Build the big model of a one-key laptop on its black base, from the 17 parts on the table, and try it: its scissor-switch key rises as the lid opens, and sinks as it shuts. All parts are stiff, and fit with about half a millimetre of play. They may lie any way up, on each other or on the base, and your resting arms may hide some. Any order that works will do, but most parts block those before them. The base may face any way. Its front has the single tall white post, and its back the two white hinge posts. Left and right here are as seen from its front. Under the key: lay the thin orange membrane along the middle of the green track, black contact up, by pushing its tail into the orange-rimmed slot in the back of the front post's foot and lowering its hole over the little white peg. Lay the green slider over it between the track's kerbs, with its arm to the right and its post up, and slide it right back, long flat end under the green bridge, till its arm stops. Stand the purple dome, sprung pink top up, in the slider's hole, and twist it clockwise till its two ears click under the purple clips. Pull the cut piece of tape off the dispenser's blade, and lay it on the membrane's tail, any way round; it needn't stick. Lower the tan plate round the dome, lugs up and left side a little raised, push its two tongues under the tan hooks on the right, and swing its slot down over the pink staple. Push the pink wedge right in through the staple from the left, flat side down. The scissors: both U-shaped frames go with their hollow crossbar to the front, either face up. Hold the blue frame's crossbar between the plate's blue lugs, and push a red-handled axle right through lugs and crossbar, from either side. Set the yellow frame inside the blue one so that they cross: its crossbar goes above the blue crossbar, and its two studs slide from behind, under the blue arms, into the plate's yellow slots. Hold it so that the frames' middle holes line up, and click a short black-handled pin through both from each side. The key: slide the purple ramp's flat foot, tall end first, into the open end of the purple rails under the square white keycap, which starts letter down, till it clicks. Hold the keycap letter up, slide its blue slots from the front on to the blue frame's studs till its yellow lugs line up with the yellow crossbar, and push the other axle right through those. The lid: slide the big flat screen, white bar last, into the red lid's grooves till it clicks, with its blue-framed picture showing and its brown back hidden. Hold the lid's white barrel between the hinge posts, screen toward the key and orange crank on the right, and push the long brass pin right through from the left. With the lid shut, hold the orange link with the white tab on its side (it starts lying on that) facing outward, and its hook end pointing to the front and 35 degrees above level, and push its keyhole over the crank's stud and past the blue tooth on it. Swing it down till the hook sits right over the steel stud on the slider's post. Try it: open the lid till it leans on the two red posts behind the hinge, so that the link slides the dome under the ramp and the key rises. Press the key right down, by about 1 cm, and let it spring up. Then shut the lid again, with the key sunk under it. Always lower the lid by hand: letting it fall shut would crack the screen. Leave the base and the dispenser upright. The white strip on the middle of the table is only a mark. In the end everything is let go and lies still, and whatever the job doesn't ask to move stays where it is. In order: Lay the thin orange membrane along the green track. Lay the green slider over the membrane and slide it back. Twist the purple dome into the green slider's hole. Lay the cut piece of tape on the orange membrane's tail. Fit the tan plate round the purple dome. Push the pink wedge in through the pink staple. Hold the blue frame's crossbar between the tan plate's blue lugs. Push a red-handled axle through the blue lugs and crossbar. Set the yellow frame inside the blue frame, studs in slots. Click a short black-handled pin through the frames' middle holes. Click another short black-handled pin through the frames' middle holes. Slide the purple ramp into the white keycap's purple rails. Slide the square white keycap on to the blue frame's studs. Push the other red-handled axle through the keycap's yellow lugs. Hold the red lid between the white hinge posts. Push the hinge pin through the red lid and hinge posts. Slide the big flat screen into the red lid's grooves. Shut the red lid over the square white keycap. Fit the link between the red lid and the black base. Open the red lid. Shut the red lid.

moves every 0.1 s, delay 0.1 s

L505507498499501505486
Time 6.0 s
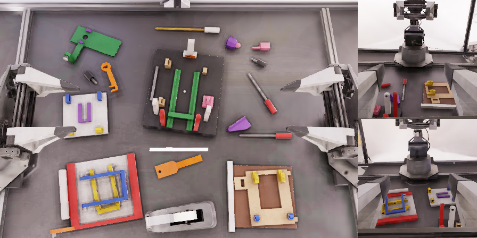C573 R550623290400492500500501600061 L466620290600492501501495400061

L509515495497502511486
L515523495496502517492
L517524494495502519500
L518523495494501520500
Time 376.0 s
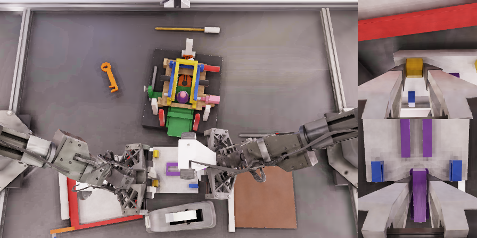C573 R519694277459591501502499600012 L494698268545589499501500600016

R490500495
R491499496
R490498497
R491498497
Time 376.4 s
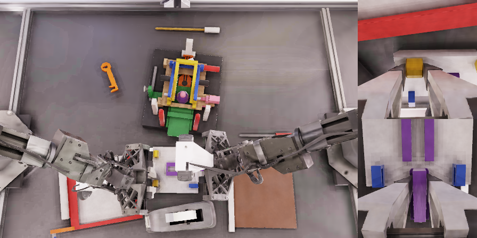C573 R518695277459591502502499600012 L494698268545589499501500600016

R492496497
R496499499499500501490
R499500500499501500490
R499499499
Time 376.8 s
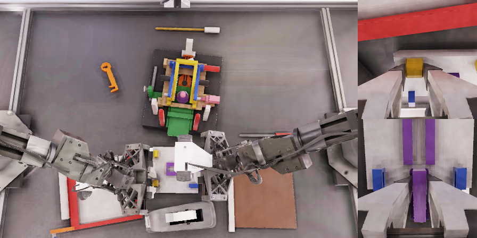C573 R518695277458591501502500600012 L494698268545589499501500600016

R498499500
hold
R498499500
hold
R497500500
R495500500
R494500500
R493500501
R493501501
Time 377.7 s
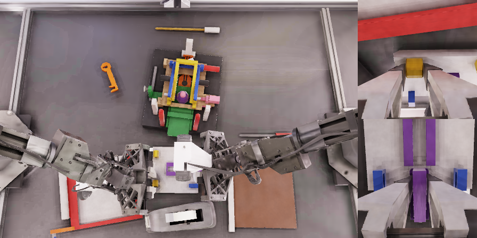C573 R517695276459591501502500600012 L494698268545589499501500600016

R492500502
R492500501
R490499501
R490499501
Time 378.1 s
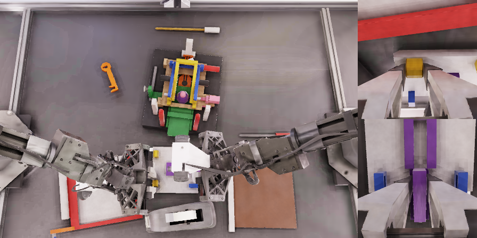C573 R517695276459591501502500600012 L494698268545589499501500600016

R491500502
R492500501
R491500501
R492500501
R492500501
R492500501
R492499501
R492499501
R492500501
R491499501
R491500501
R492500501
R492500501
R492499501
R492500501
R492500501
R492500501
R492500501
R492500502
R492500503
R493500503
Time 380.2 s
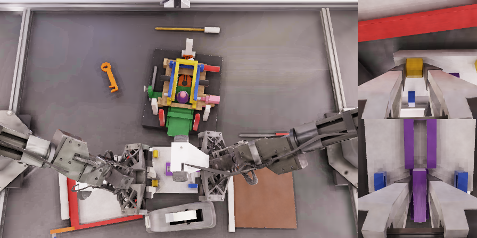C573 R516695276459591501502500600012 L494698268545589499501500600016

R493500504
R494500505
R494500505
R495500506
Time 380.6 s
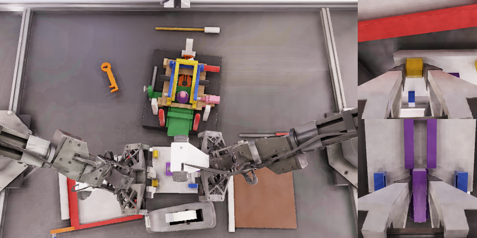C573 R516695276460591501502500600012 L494698268545589499501500600016

R494500507
R495501506
R495500506
R496501506
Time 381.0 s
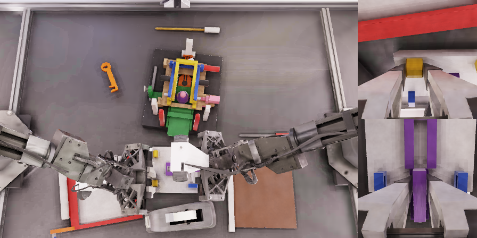C573 R516695276459591501501500600012 L494698268545589499501500600016

R495501506
R495501506
R495500506
R495500506
R495501506
R495501506
R495500506
R495500506
R496501506
R495500506
R495501506
R495500506
R495500505
R495501506
R496501506
R497501505
R497500506
R497501506
R498501506
R498501506
R499501506
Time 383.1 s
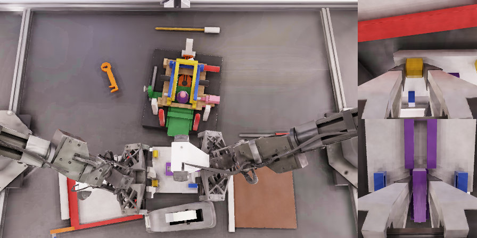C573 R516695276459591500501500600012 L494698268545589499501500600016

R499501506
R499501506
R500501506
R500501506
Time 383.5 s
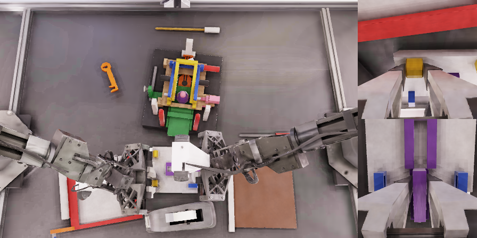C573 R516695276458591500501500600012 L494698268545589499501500600016

R499500506
R500501506
R500500506
R500500506
R499500506
R500501506
R500501506
R500500506
R499501506
R499499506
R500500506
R500501506
R500500505
R500500506
R500501506
R500500506
R501500506
R502500506
R501500506
R501500506
R502500505
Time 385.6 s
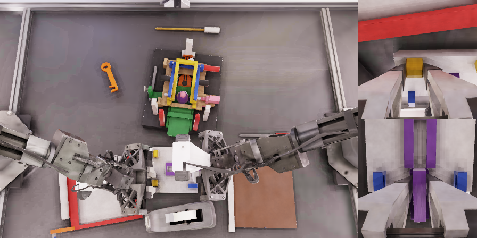C573 R517695277458591500501500600012 L494698268545589499501500600016

R503500506
R502500505
R501499505
R501500505
R501499504
R501499505
R501500505
R501499505
R501500504
R501499504
R501499505
R500499504
R500500505
R500499504
R500500505
R500500504
R500500504
R498500504
R496500504
R494500502
R492500502
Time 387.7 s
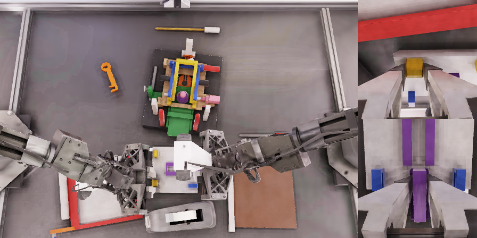C573 R517695277458591501501500600012 L494698268545589499501500600016

R492500501
R492501502
R490501501
R488500500
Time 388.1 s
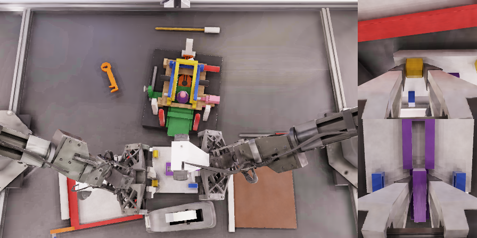C573 R515695277459591501501500600012 L494698268545589499501500600016

R492501501
R495501502
R496501502
R496500501
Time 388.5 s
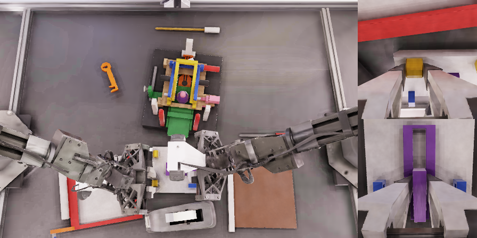C573 R514695277458591501502500600012 L494698268545589499501500600016

R497501501
R496501502
R497501501
R497501501
R497502501
R497501501
R497501501
R496500501
R496500501
R497501502
R497501501
R497501502
R497501501
R497501501
R493501501
R489501502
R486501501
R485501501
R485501501
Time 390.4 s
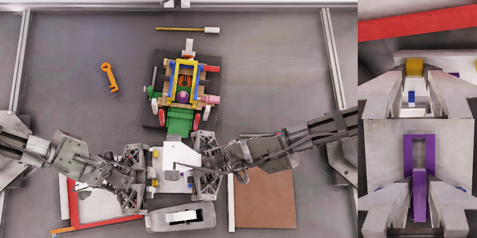C573 R511695277458591501502500600012 L494698268545589499501500600016

R486500501
R486501501
R486501501
R487501501
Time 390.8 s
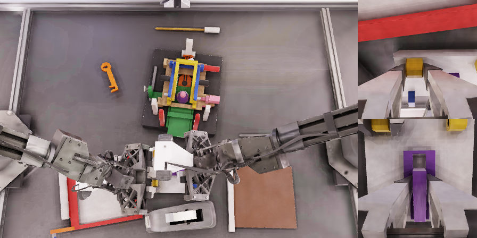C573 R507695277458591501502500600012 L494698268545589499501500600016

R487501501
R489502500
R489501501
R489501501
